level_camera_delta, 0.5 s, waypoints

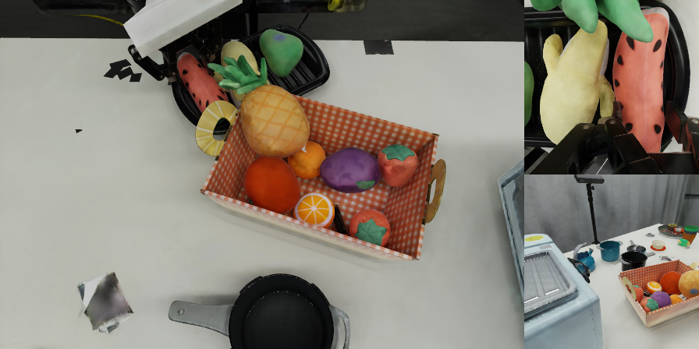R -106 505 427, 18 98 -7, -85 12 -51, 46. Camera 555, 0 89 45, 100 0 0

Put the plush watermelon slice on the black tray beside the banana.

R488390508499501499501
